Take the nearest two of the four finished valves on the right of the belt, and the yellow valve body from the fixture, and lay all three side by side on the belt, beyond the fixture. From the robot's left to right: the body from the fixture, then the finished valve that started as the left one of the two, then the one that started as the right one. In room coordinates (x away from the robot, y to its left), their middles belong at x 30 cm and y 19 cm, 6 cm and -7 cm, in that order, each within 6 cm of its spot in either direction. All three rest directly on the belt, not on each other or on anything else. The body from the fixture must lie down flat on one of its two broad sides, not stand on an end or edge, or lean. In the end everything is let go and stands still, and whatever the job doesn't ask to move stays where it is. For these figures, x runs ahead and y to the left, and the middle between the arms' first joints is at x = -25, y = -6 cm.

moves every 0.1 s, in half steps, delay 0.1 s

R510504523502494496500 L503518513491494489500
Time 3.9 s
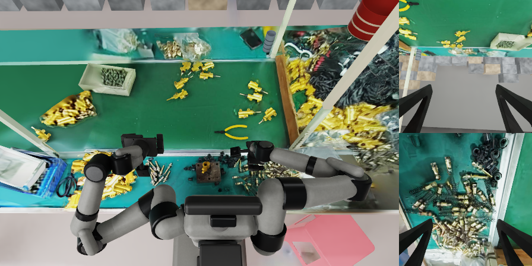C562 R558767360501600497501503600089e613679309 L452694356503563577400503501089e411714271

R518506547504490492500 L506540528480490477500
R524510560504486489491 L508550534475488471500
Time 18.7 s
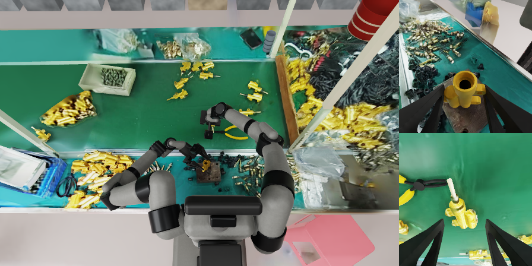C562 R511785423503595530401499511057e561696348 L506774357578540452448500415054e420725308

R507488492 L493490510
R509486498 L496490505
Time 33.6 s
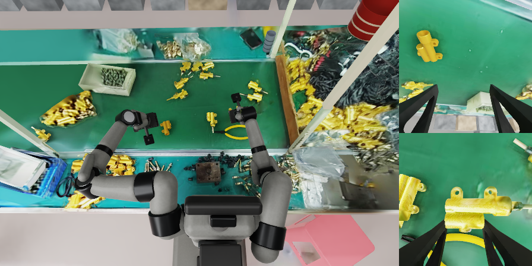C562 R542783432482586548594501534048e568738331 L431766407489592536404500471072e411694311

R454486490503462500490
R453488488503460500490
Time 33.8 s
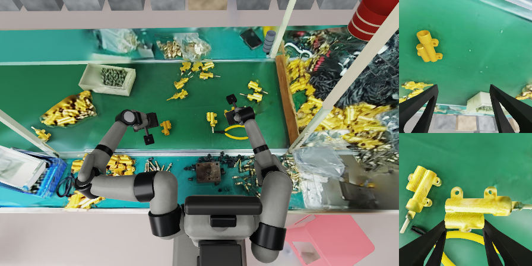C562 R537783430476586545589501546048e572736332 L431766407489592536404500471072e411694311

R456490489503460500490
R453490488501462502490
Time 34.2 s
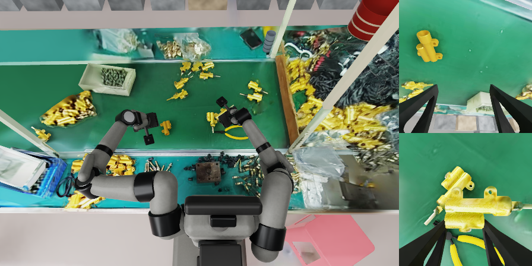C562 R525782426463585537573502569048e577730333 L431766407489592536404500471072e411694311

R460496491502462499490
R461496489502464499490
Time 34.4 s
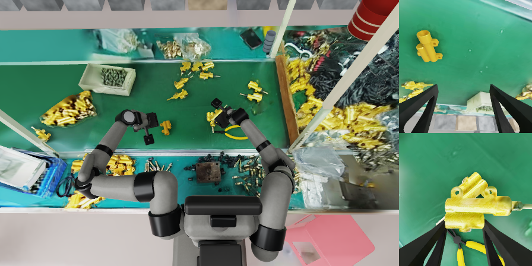C562 R520781424458585531562502578048e578727335 L431766407489592536404500471072e411694311

R461496489502464499490
R457494490502462499490
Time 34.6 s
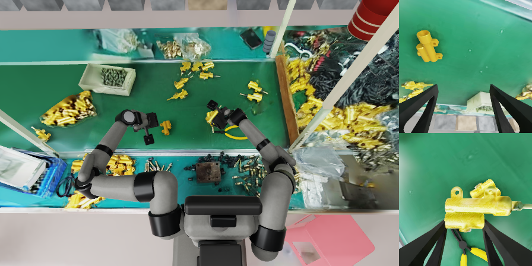C562 R515782422454585526552502586048e578724336 L431766407489592536404500471072e411694311

R457496490500462497490
R454494490502462499490
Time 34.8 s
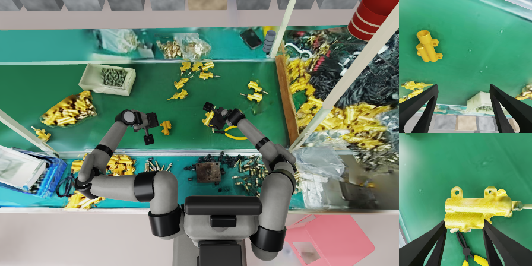C562 R511782420451585519540502592048e578721338 L431766407489592536404500471072e411694311

R445490487503460500490
R446492486502460499490
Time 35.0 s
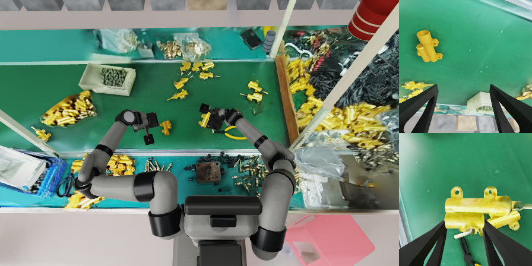C562 R506782418449585513528502596048e576719339 L431766407489592536404500471072e411694311

R449502486502460499490
R449508486500460500490
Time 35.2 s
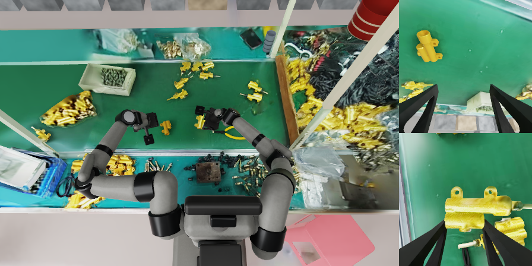C562 R501782416448585506514501599048e573718341 L431766407489592536404500471072e411694311

R455524487500462500490
R460536488500462500490
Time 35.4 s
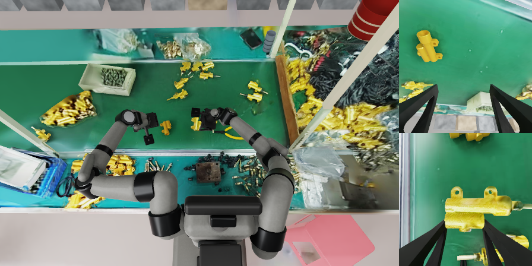C562 R496784415447585499501501600048e570717343 L431766407489592536404500471072e411694311

R473544491499476498490
R480544493499490498490
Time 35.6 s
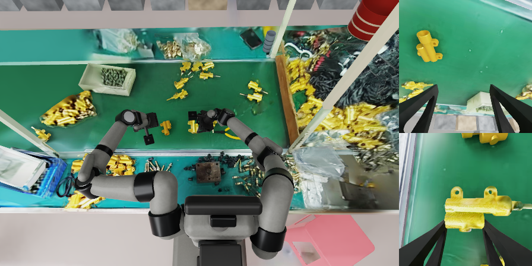C562 R493788413448585494489501599048e565717344 L431766407489592536404500471072e411694311

R487532500
R494526499
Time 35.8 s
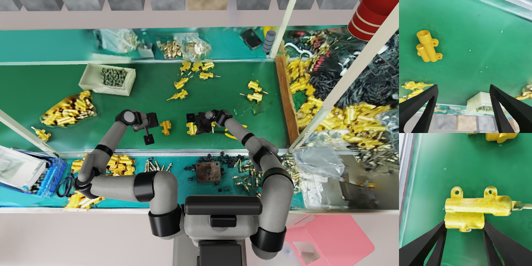C562 R491792413449586492486501599048e562718344 L431766407489592536404500471072e411694311

R500514503500500503520
R501504504501500502520
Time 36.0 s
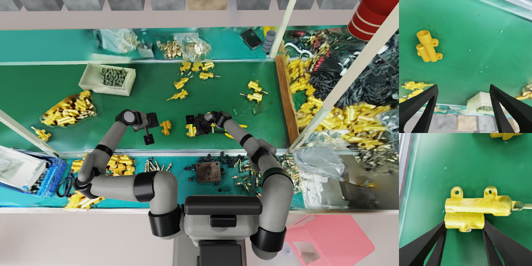C562 R490794412449585491486502599048e560719344 L431766407489592536404500471072e411694311

R501500504500500500519
R502500503
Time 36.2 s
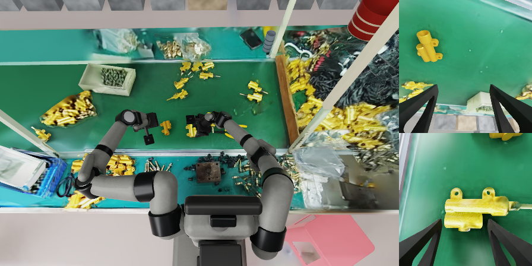C562 R490794412448585491486501599065e560719344 L431766407489592536404500471072e411694311

R504502505
R507504502
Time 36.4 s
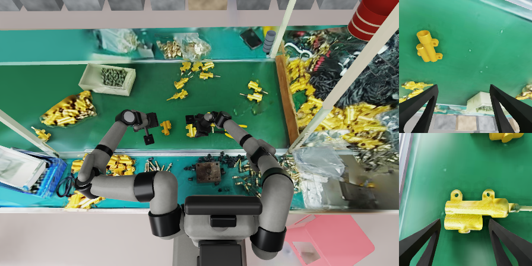C562 R490794413448585491486501599067e560719344 L431766407489592536404500471072e411694311

R504502502
R507470500
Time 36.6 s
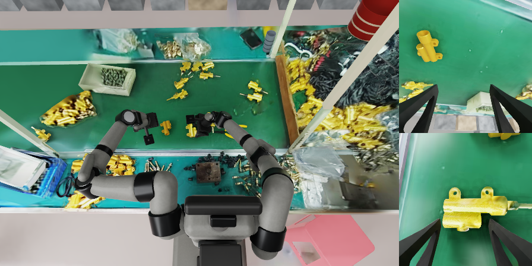C562 R490794413448585492486501599067e560719344 L431766407489592536404500471072e411694311

R514442499
R525424496
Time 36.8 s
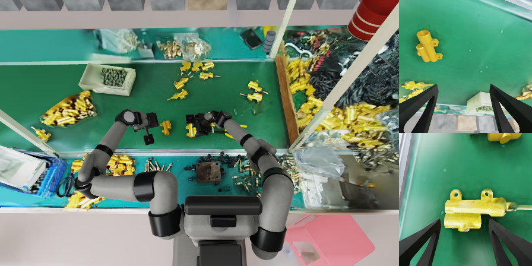C562 R490791412447585491486501599067e562718344 L431766407489592536404500471072e411694311

R536426495
R530460492
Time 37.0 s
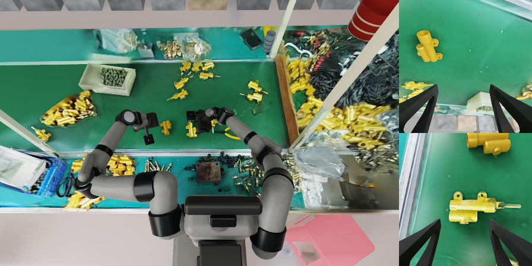C562 R492783413447584492485500599067e566716344 L431766407489592536404500471072e411694311

R516490495
R505504494
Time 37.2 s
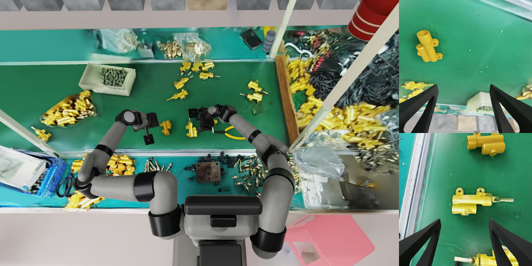C562 R494779413447585493486499599067e570714344 L431766407489592536404500471072e411694311

R504506492
R504506492
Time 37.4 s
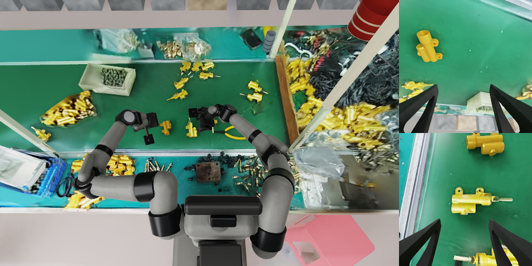C562 R494779413448585493485500599067e570714344 L431766407489592536404500471072e411694311

R502504496
hold
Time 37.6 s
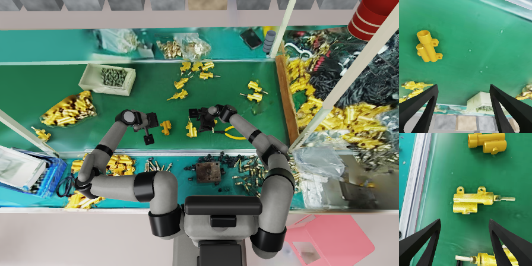C562 R494779412448585492485500599067e570714344 L431766407489592536404500471072e411694311

hold
hold
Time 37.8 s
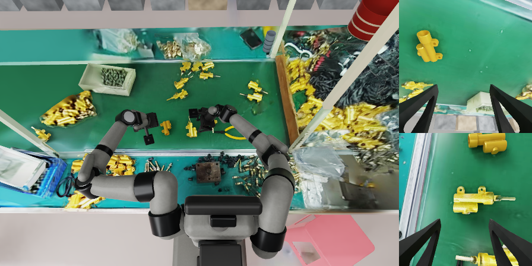C562 R494779412448585492485501599067e570714344 L431766407489592536404500471072e411694311

hold
hold
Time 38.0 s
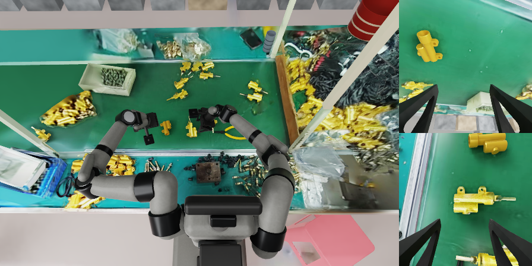C562 R494779412448585492485501599067e570714344 L431766407489592536404500471072e411694311

hold
hold
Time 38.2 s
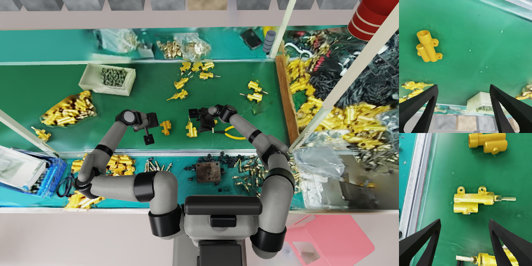C562 R494779412448585492485501599067e570714344 L431766407489592536404500471072e411694311

hold
hold
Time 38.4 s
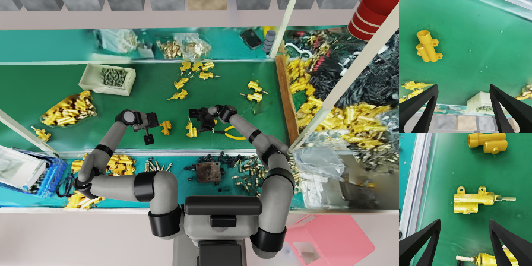C562 R494779412448585492485501599067e570714344 L431766407489592536404500471072e411694311

hold
hold
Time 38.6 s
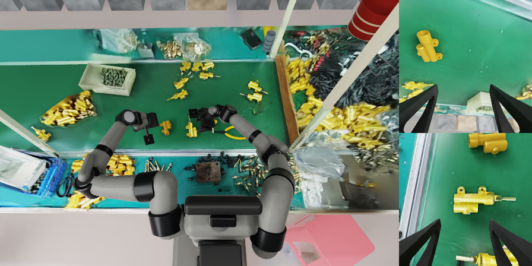C562 R494779412448585492485501599067e570714344 L431766407489592536404500471072e411694311

hold
hold
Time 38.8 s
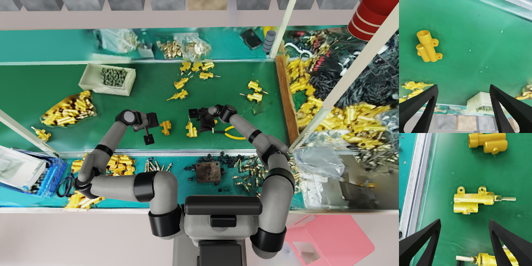C562 R494779412448585492485501599067e570714344 L431766407489592536404500471072e411694311

done
